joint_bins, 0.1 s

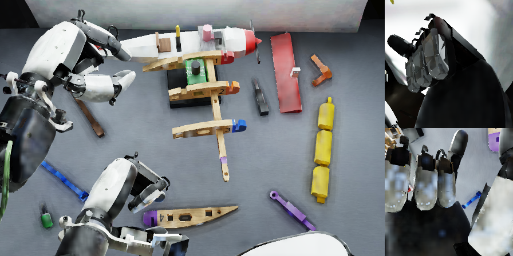R joints -27 -140 99 -81 -92 -6, 347 109 55, 2 -26 -97, -100 -6 -1, 41, tips 38 106 70, 40 40 77, 25 72 4, 40 72 -9, 54 69 -26. L joints 39 -58 69 -34 -42 37, 542 152 196, 20 -98 -6, 96 18 22, 17, tips 31 -90 67, 31 -49 67, 17 -69 6, 31 -69 -8, 46 -70 -20. Camera 169 52 745, 44 0 -90, 0 -100 0

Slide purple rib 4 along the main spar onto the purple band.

125 127 132 127 131 130 121 128 128 128 128 128 128 128 128 128 128 128 128 128 128 128 128 128 128 128 128 128 61 128 128 128 128 128 128 128 128 128 128 128 128 128 128 128
